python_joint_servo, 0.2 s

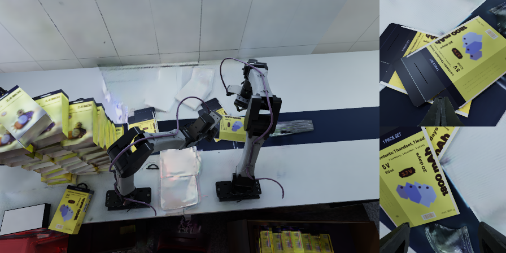R joints -11 121 104 -76 -1 -68, 390 -321 126, -3 3 -100, 84 -55 -4, 60. L joints -58 107 62 5 -8 -7, 285 -161 116, 52 -56 -64, -73 -68 0, 0. Camera -145 -22 968, 46 -3 -89, -8 -100 -1
right.servo_j([-0.196, 2.106, 1.821, -1.323, -0.022, -1.193])
right.gripper.move(0.060)
left.servo_j([-1.009, 1.874, 1.077, 0.089, -0.144, -0.126])
left.gripper.move(0.000)

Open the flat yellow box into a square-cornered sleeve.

right.servo_j([-0.180, 2.197, 1.866, -1.355, -0.014, -1.325])
left.servo_j([-1.085, 1.978, 1.075, 0.273, -0.166, -0.121])
